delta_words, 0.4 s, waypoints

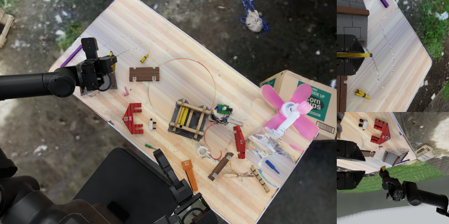R -37 722 -21, -52 32 79, -2 -93 36, 20. L -264 864 406, 0 81 59, 100 -4 5, 8. Camera 985, 0 98 18, 100 0 0

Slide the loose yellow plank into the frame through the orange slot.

R right 0 close 1 L right 79 up 53 near 129 tipnear 6 cw 17 tipright 4 close 8
